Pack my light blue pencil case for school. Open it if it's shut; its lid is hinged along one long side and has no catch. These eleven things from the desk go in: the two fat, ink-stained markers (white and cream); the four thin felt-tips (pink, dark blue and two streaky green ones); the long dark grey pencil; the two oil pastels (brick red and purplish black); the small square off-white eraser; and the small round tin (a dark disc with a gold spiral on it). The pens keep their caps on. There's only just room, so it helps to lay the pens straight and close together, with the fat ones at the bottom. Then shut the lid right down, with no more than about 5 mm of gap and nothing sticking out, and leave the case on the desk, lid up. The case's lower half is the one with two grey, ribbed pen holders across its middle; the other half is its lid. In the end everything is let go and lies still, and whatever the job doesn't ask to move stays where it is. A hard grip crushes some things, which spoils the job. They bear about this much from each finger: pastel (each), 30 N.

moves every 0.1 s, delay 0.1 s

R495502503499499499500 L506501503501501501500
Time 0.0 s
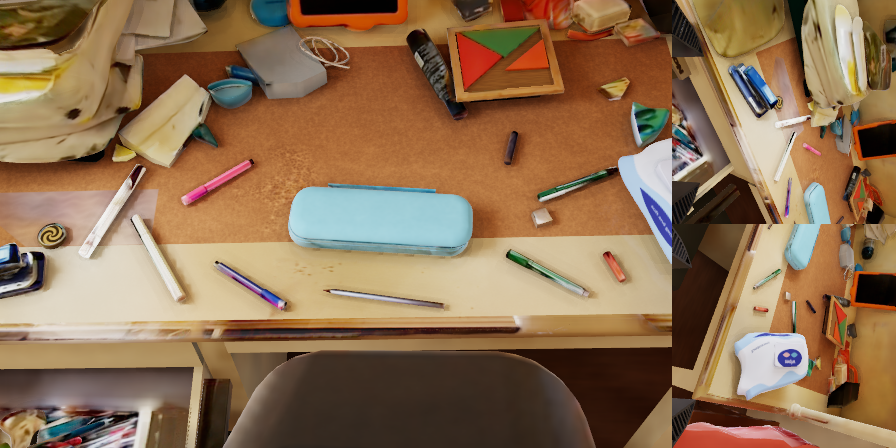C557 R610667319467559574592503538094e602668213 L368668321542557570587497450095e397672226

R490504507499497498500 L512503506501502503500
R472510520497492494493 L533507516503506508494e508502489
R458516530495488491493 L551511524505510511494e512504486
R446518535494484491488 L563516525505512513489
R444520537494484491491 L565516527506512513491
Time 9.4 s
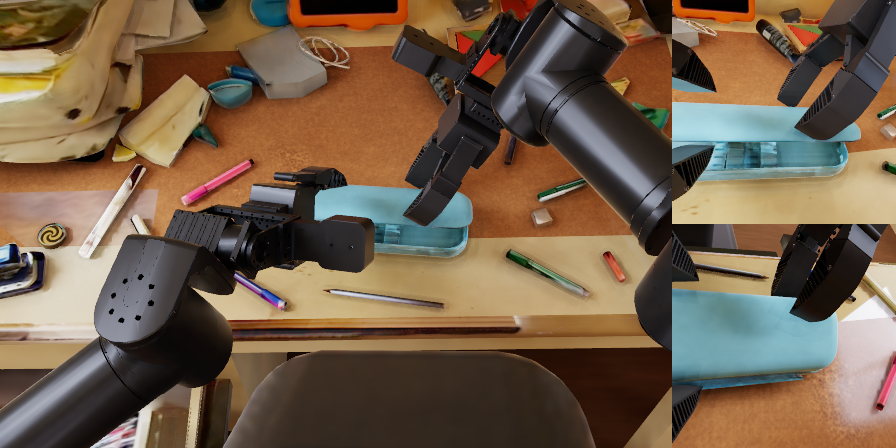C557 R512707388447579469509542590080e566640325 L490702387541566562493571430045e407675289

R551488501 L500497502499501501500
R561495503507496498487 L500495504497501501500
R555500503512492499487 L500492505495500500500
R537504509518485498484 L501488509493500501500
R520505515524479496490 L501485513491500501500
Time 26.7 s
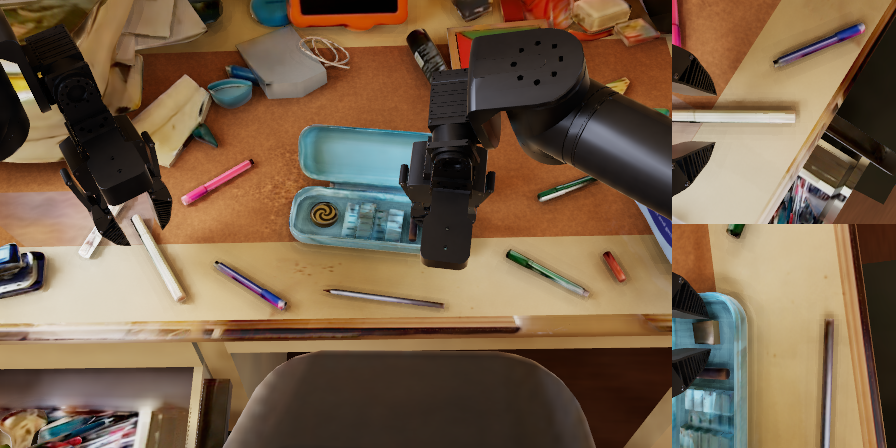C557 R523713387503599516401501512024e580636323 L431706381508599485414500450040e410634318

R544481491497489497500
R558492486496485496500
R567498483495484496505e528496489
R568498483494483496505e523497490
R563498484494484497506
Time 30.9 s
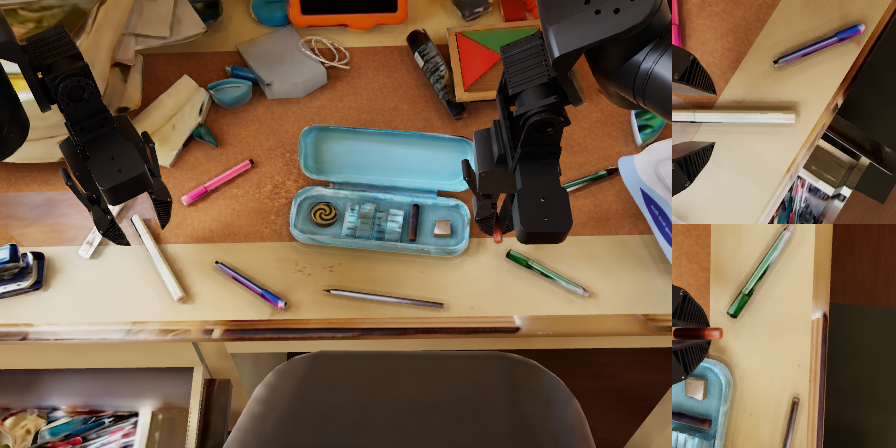C557 R534707381497600502400497499009e582624324 L431706381508599485414500450040e410634318

R446507511498512506500
R468508507499508503500
R486510502499503501500
R498507501
R498503500
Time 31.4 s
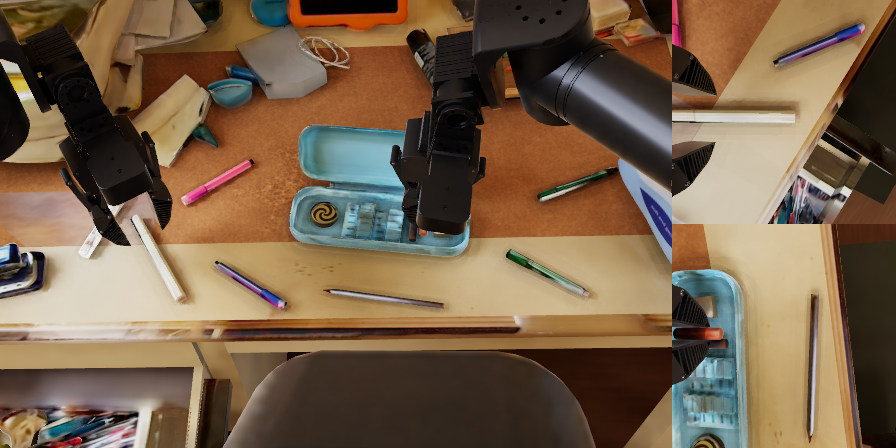C557 R516710385491600501401491514009e570630326 L431706381508599485414500450040e410634318

R500502500
R500502499
R501502499
R501502499
hold
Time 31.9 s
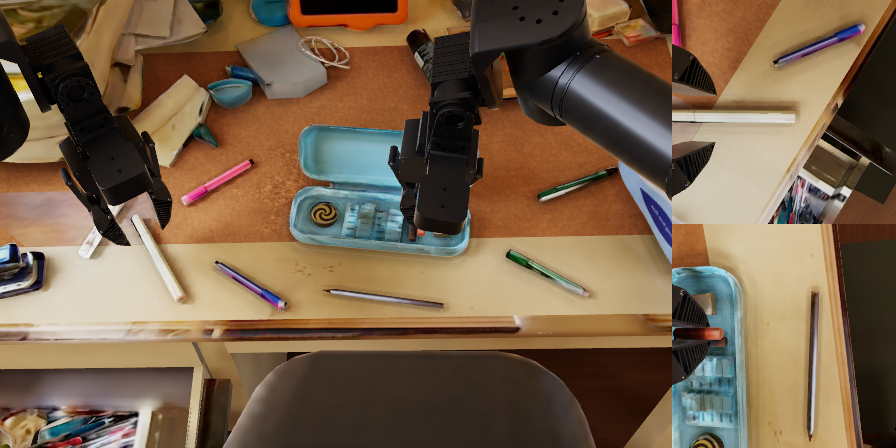C557 R516710386491600501401491514009e569630327 L431706381508599485414500450040e410634318

hold
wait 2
R502502501 L504504494500499500489
R504504503 L509508488500499500489
R503509503 L507519487499500500491
R502513502 L505527491
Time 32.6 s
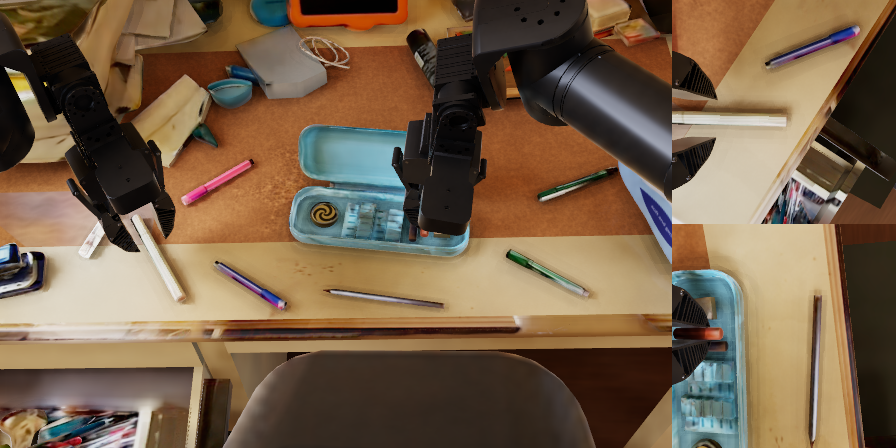C557 R517712387491600501401491513009e568631327 L434709378509599486414500449030e406636315

R501511501 L501523494
R501507500 L501515496
R500503500500500500505 L500507499500500500492
R501503500500500500505 L499504499500500500492
R501496500 L499502499500500500482
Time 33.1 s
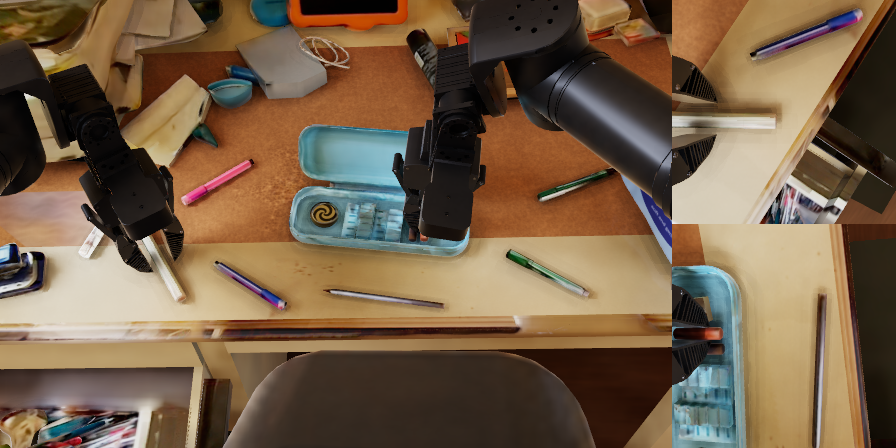C557 R517715387491600501401491513011e567632326 L434716377509598485414500449025e406638314

R502489499 L499502499500500500485
R501480494500509501500 L499501499500500500490
R499474490500518503500 L499500499
R498482479498526506500 L499492499
R495491472497533508500e551518479 L499485499
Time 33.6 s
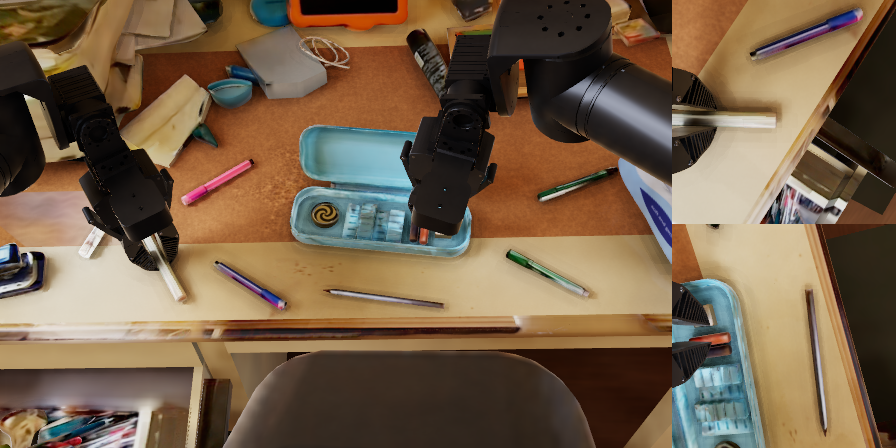C557 R518707384488599503409488539013e582633323 L434715376509598485414500449013e405638314

R498497467495535508507e543524477 L512475503500495500504
R495496466494535509507 L524470504500491501500
R496494468493536508507 L549480506500484501500
R497495469493536508500 L566493507499477501500
R497495470492535508505 L577498505498476501500
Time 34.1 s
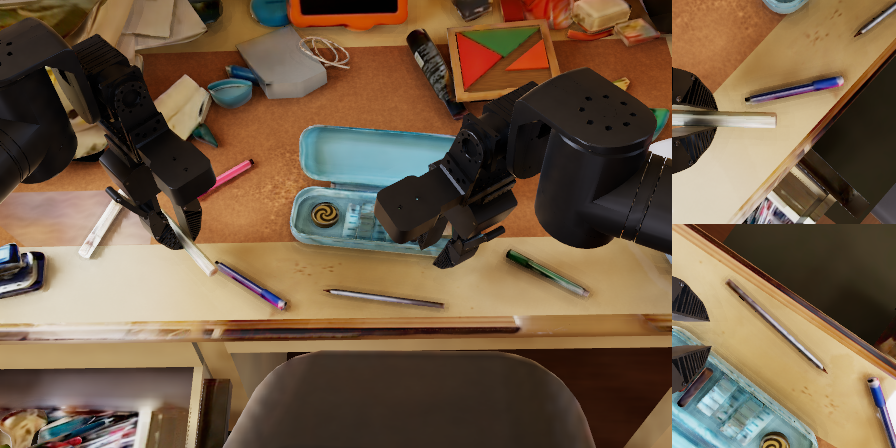C557 R519706370478597504452485586020e598640314 L447706379510599486428497431013e405636314

R498495470491535509500e503527487 L577499505498475501500
R498494472491533509505e498530488 L577498505498474500500
R497495473491531508500 L576499505498474500500
R496495481494521506500 L571500505498476501500
R496497489496510504500 L565502505498477501500
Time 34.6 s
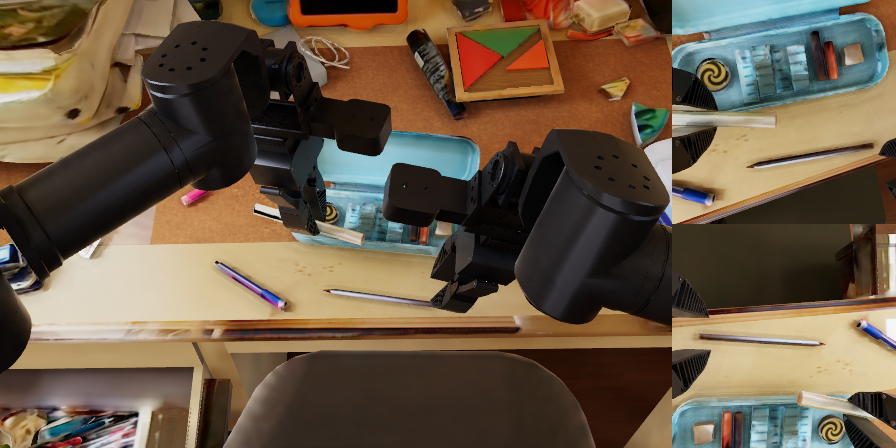C557 R519705357469595506512497599026e599652308 L486706382514598488469493405013e423638322

R499498496498504502500 L540506504498485500500
R498498499 L519509502499494499500
R499499499 L503507502500497500500
L503501499
hold
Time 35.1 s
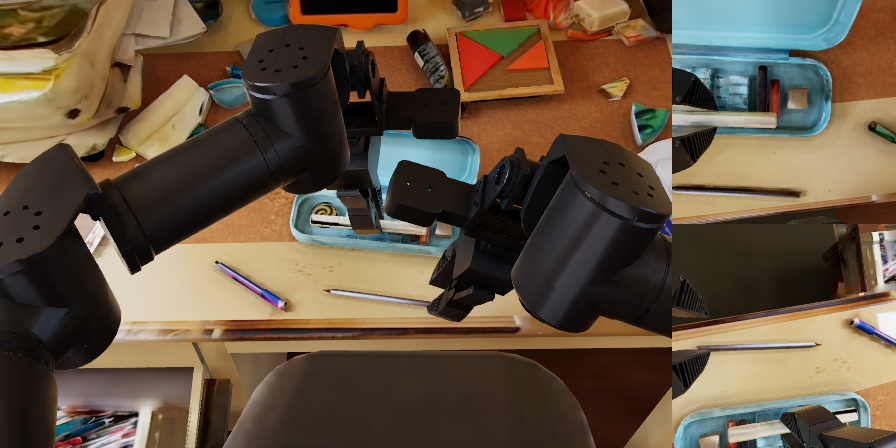C557 R519704355467594506518500598027e598655307 L500709383516598489487491401013e438640325

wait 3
L502502502
L504506503500502500500
L502508502
L500510500
L499507500500500500514
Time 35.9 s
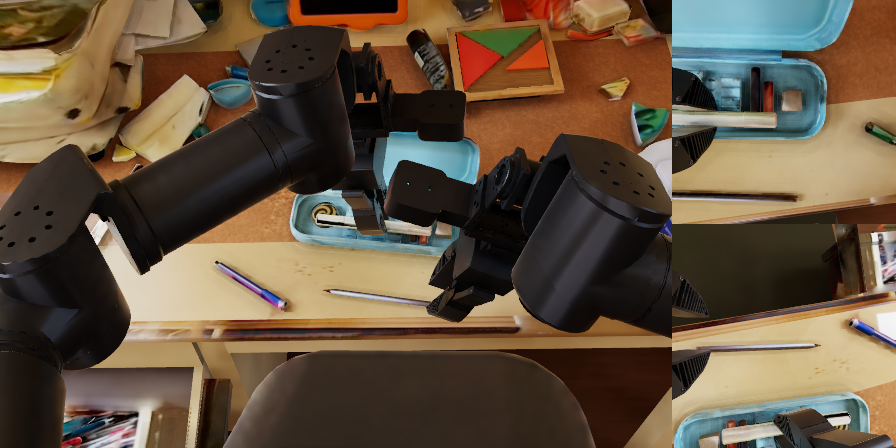C557 R519704355466594506518500598027e598655307 L502711384516598489485491402013e440641325

L500504500499500500505
L498495501504500501500
L496488500509501502500
L481484503513512503500
L467485505515521504500
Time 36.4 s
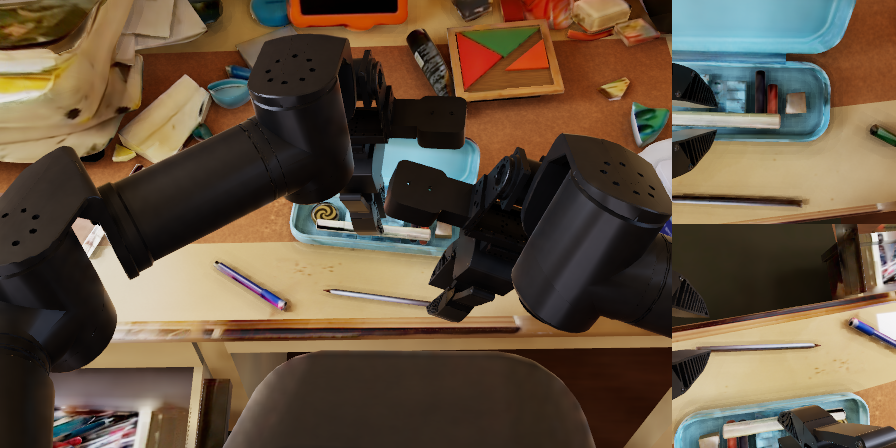C557 R519704355466594506518500598027e598655307 L500709384514599497481500402018e435640324

L450492508515528507504
L444498507515534509500
L439501508514534511506
L440500507512533512505
L441499508509533513506
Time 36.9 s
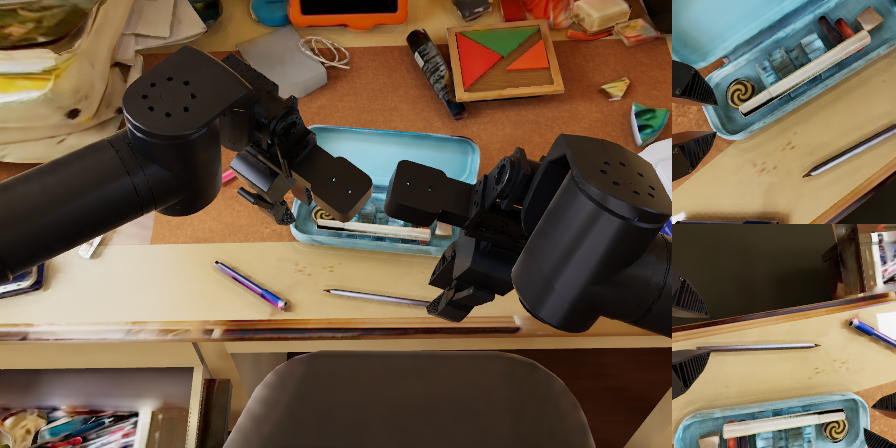C557 R519704355466594506518500598027e598655307 L471706390503597522425517436024e409634317

L439499509507533514500e478490487
L437499510504533515505e487491492
L439499509502532514500
L439497511501532514506
L437497510499532515500
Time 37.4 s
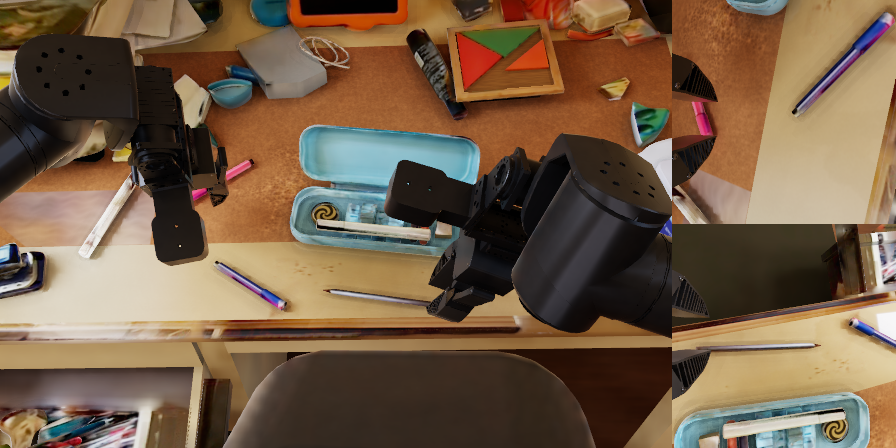C557 R519704355466594506518500598027e598655307 L440706394496595531400497496030e402626314

L442497508497529514505
L448497507495527513500
L466497504493518508500
L481497501491509503500
L491498501495503501500
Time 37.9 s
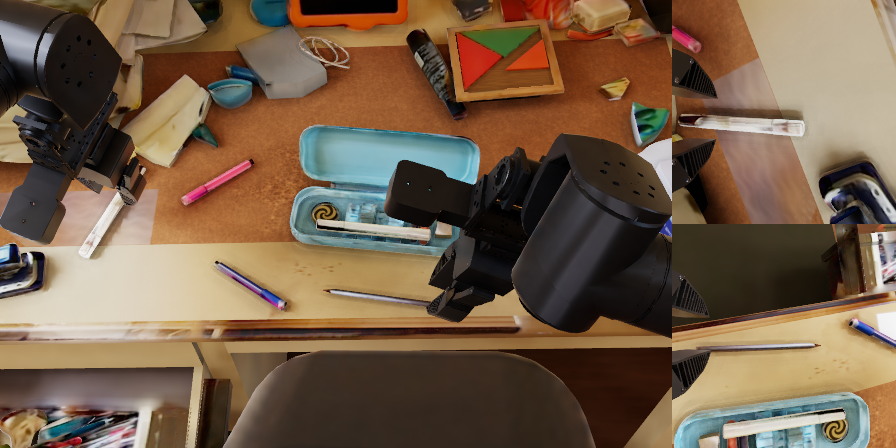C557 R519704355466594506518500598027e598655307 L420706397492596525409483537035e407619317

L494499501
L498501499
hold
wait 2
R495501502
R490502505
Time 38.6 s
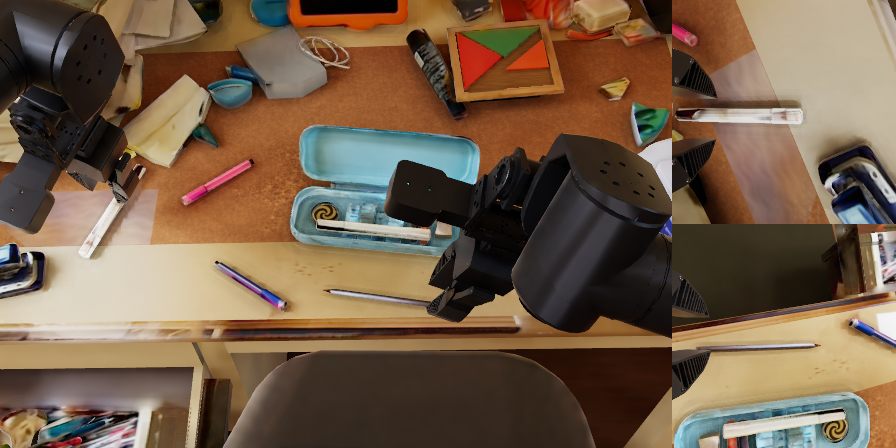C557 R518704355466594506518500598027e597655308 L418705398491597523409483538035e410617319

R477505512
R466507519
R472505514
R484503510
R494501506
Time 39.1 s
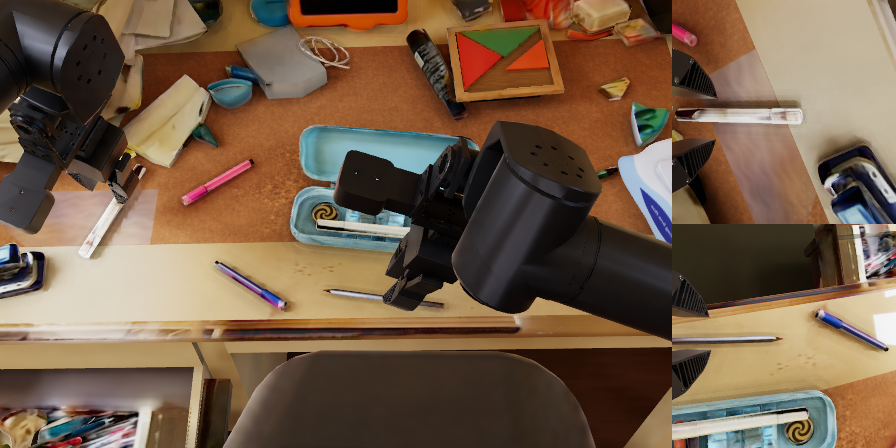C557 R506707361466594505518501598027e587656313 L418705398491597523409483538035e410617319

R498500503
R501500502
R501500502
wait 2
R499503502500500500493
R497507503500499500493
R493518502500499500495
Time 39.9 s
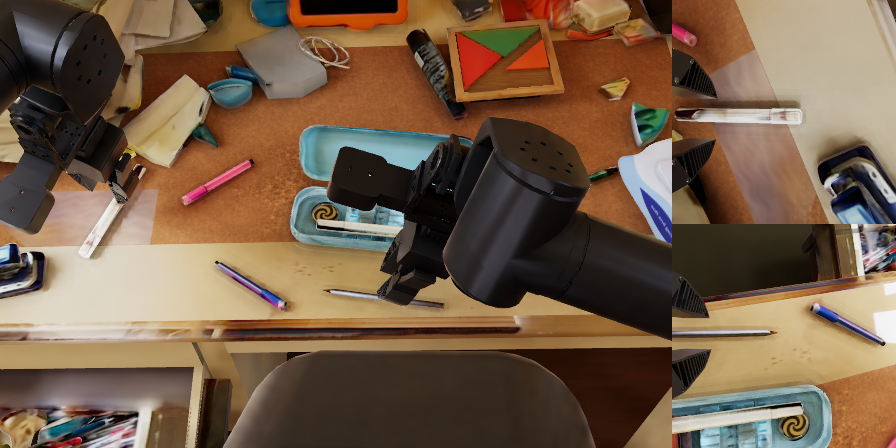C557 R505707362466594506518500598024e585656313 L418705397491597523409483538035e410617319

R490527500
R492523498
R495514498
R498507500500500500492
R499504499500500500492
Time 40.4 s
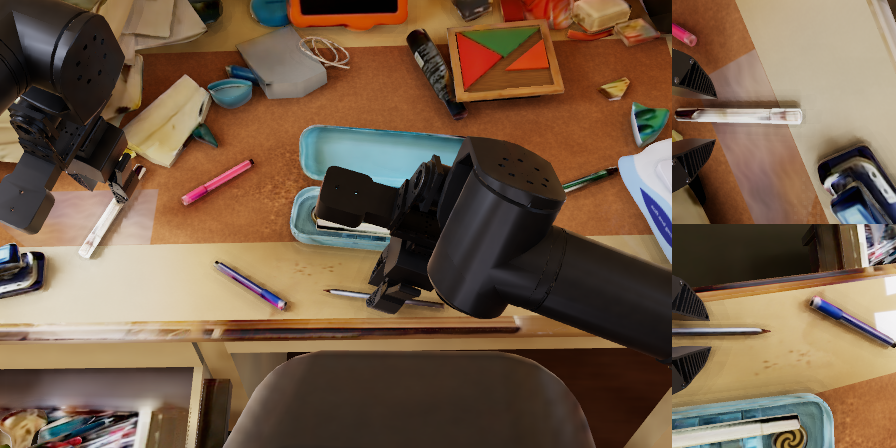C557 R502716363466594506518500598020e582660312 L418705397491597523409483538035e410617319

R500502499500500500486
R500502499500500500490
R500501498499500500495
R500501498
R500494499
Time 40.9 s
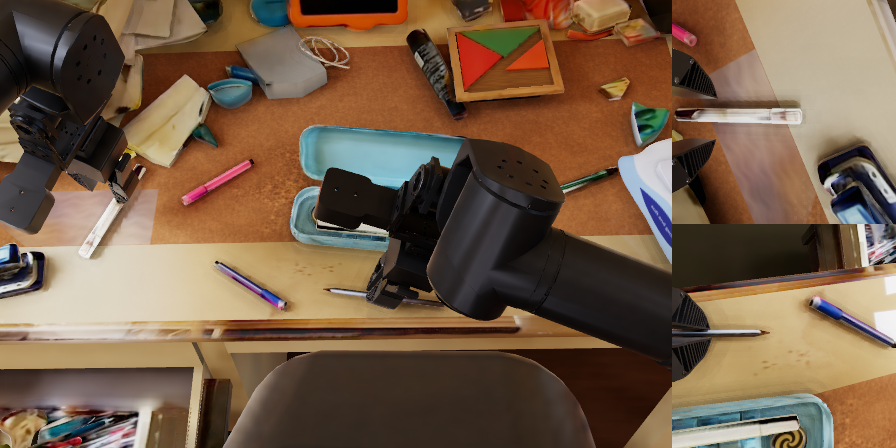C557 R502716363466594506517500598006e581660312 L418705397491597523409483538035e410617319

R500486499
R498475511
R496469521
R494481539501498500500
R492495550
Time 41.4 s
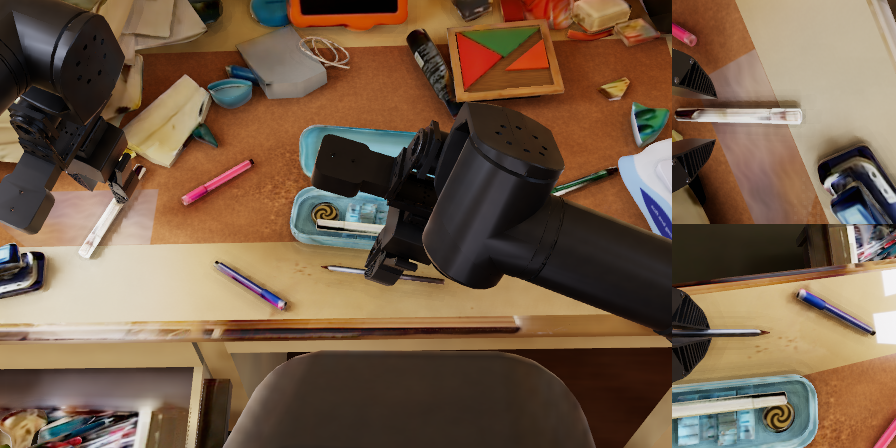C557 R501708369466594505517501599006e580655316 L418705397491597523409483538035e410617319

R497506537
R499508520
R500505507
R500501502
hold
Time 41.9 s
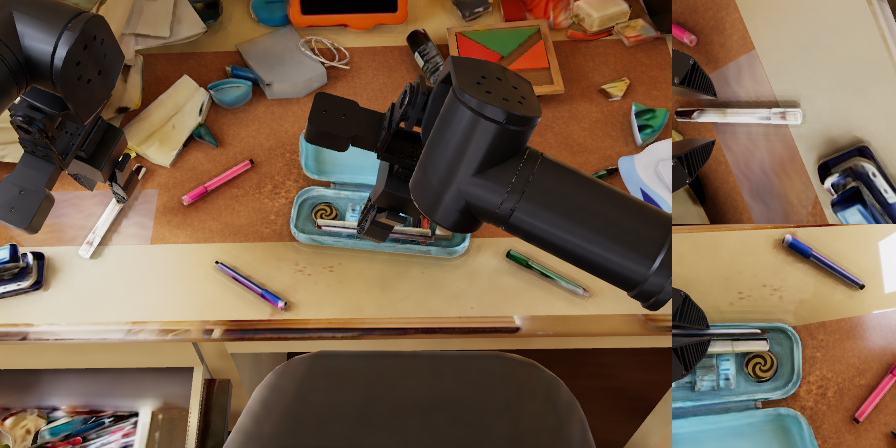C557 R499710381466594505516501599006e573651320 L418705397491597523409483538035e409617319

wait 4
R498500499500498500500 L498504495500500500493
R498502498 L497508491500499500493
R499504499 L498518497500500500495
R499504499 L500526504
R500504498500500500505 L499522503
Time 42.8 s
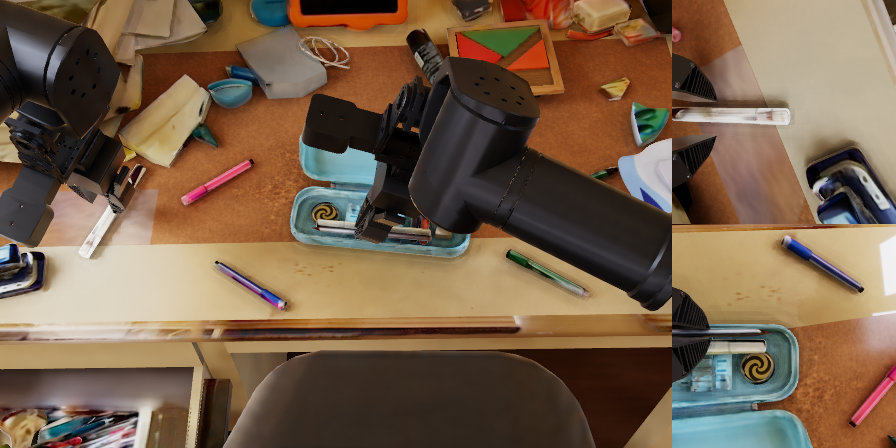C557 R499710381466594505514500599006e573651320 L417710396491597523409482538029e408619318

R500503499500500500505 L499514502
R500495499 L500506503500500500492
R500488500 L501503501500500500492
R502470501 L501501501500500500482
R504457501501499500500 L501501501500500500485
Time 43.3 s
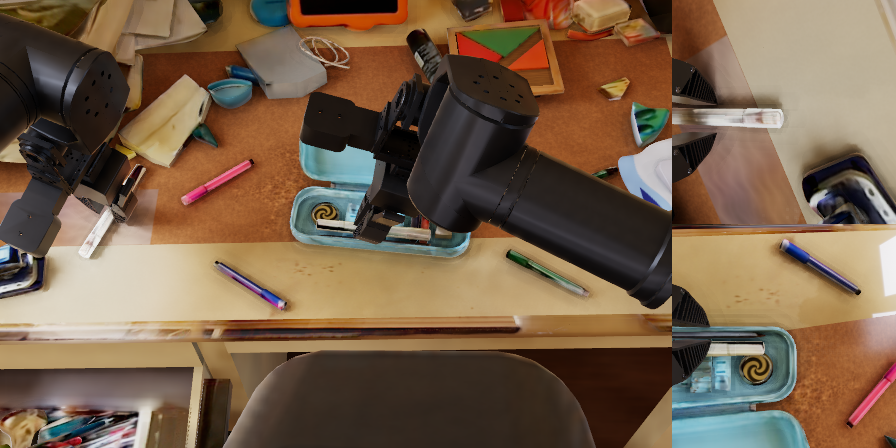C557 R498707381466594504514501599010e574649320 L416716397490597522409482538022e409622319

R522465508503495499500 L501500501500500500490
R539480513503491497500 L501499500500500500495
R560494518502490495508 L501493500500500500495
R567498521503487495508 L501486500500500500495
R573501523504487495511 L501469502501499500504
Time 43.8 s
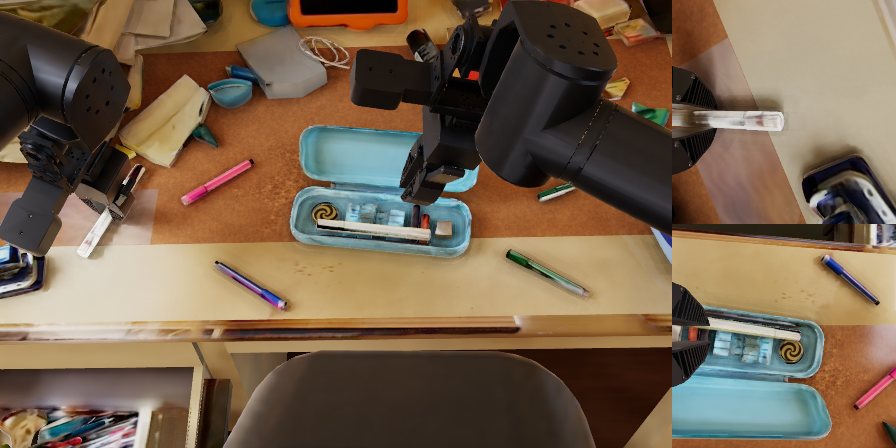C557 R516695386469595503498497600014e586640320 L416714396490597522409482538014e410622319

R572501522504487495507 L503456502
R572500521503488495509 L519463503503489497500
R572500521502488495506 L534478502505479495500
R570501522502488495508 L544493502506475493500
R543501513501494497506 L534498500504479494500
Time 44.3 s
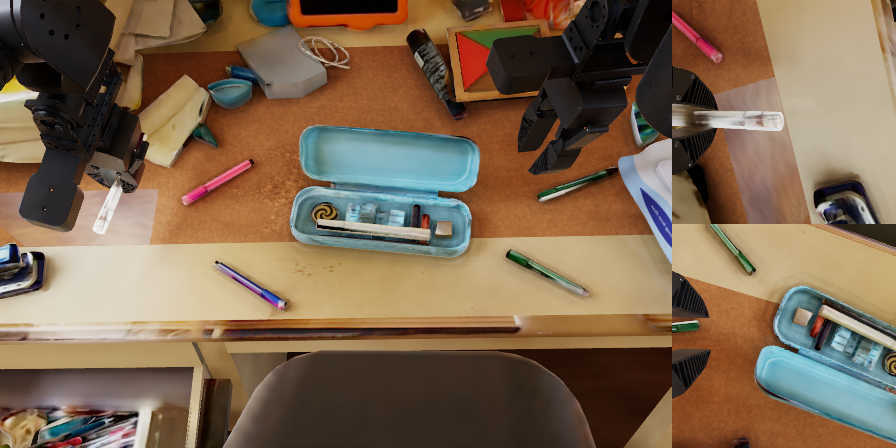C557 R555695398478597501469491595027e598634316 L428700397490596526402486514014e408620318

R542501512501495497500 L541501495503473493500
R534508510501492498500 L554501497506466491500
R532516509500498498500 L562504494506467490500
R511512504 L539502494503480493500
R503509501 L540501495503480493500
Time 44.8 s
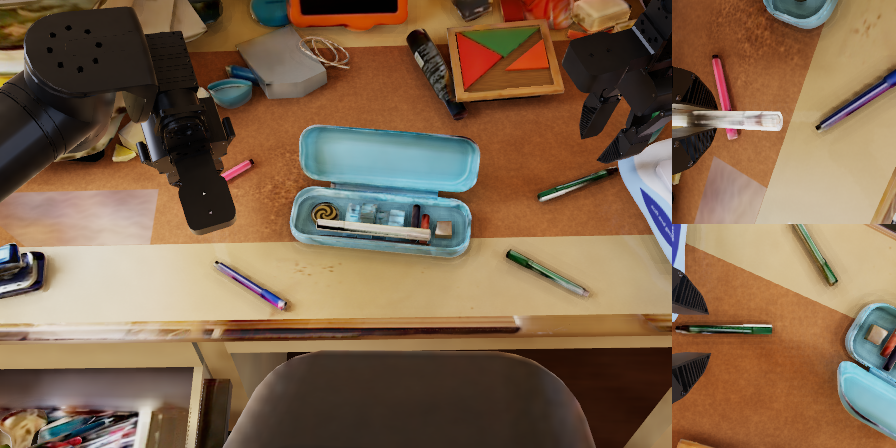C557 R569699402481598501461491592031e596633317 L449700396488595528406499465014e405629316

R500506500 L527499500503483495500
R501508498 L545501494504482493500
R501506499 L551499498507468491500
R501504499 L570501494507466488500e542532513
L568502494507464487500e554531514
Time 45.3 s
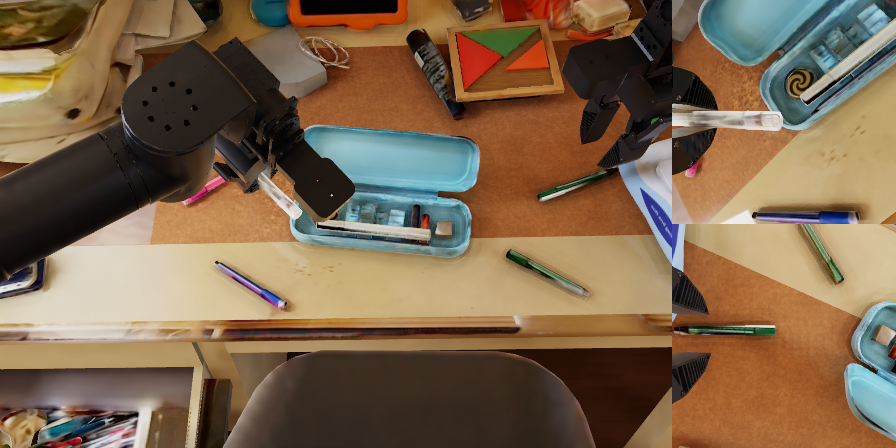C557 R570701402481598501462492592031e594634318 L469699396486594532433515428014e414636319

L568503493507465486500
L556504495506470488500
L546508497505475490500
L524517499503485495500
L510525498500495499500
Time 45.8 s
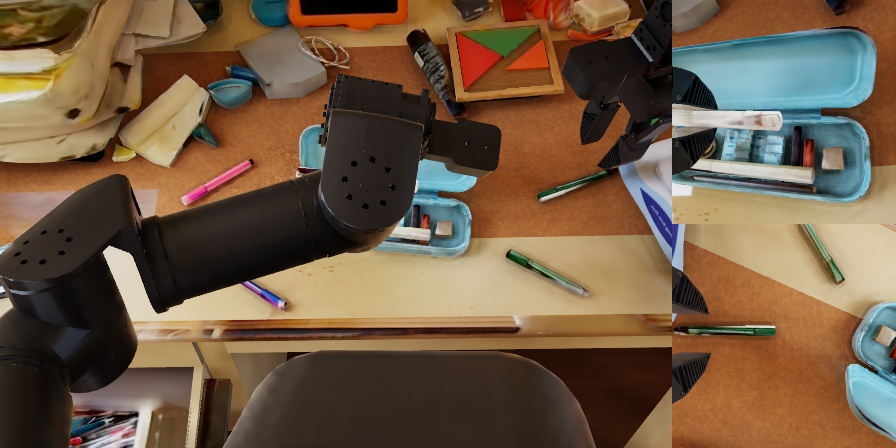C557 R570702402481598501462492592031e594634318 L497702394488593536484534407014e441647323

L499521500e505504499
L501513499e502499500
L501502502
hold
hold
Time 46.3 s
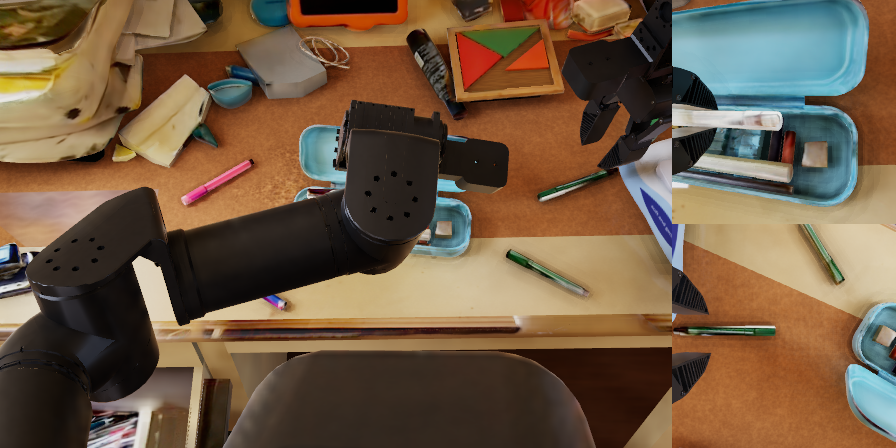C557 R570702402481598501462492592031e594634318 L498709394487593535487533407014e445650322

hold
R497503497500500500493 L503503500501501500500
R495506494500501500493 L506507500501502500500
R494517495500500500495 L505510498
R494525499 L502510499
R494530499 L500507499499500500514
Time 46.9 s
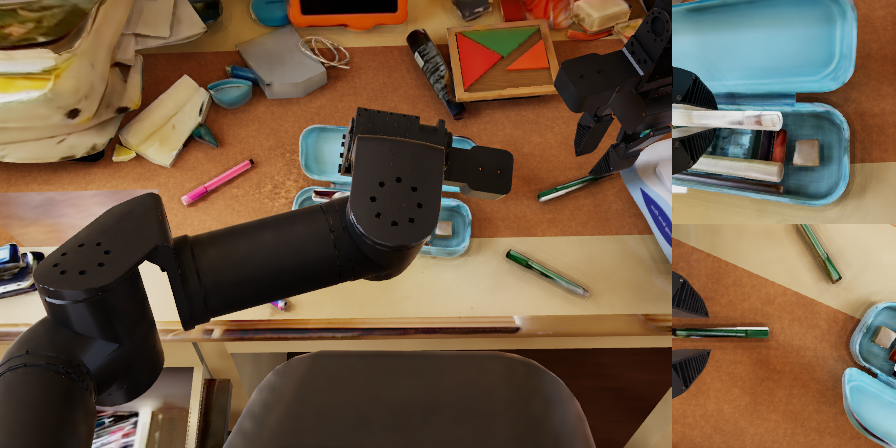C557 R568706401481598501462491592025e595636317 L500711394487592536486535407014e446651322

R495529499 L500504499499500500505
R497521499 L501495500
R499512499 L501490500
R500504500500501500492 L501472500
R500502500500501500492 L499459500
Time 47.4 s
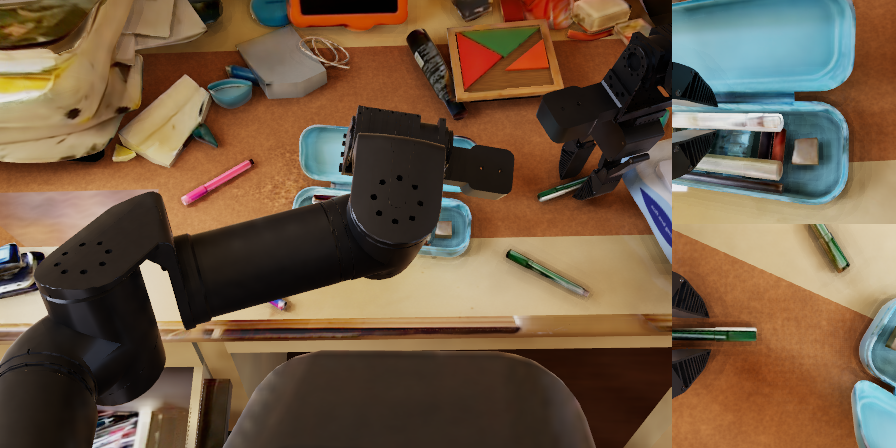C557 R566717401481598501462492592024e591640318 L500708393487593534486533406020e444649323

R500502500500500500483 L487461506500496496500
R501502499500500500487 L475472508499491493500e477481505
R501502499500500500492 L454486511495484488505e467491500
R501501499 L443492515494480485505
R496499497 L434499515492476484507
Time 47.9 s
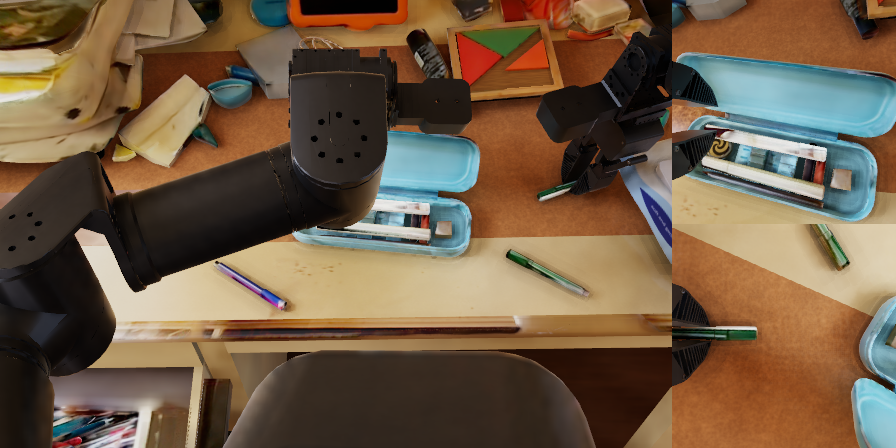C557 R565716401480598502462491592011e592640318 L484696397496596527510527404022e434642324

R492496495 L436501514491476485505
R483486492500500500504 L435500515491476486507
R478475492 L436500514490476486505
R482459495 L450505511491481490505
R491446500 L462510508493486493500
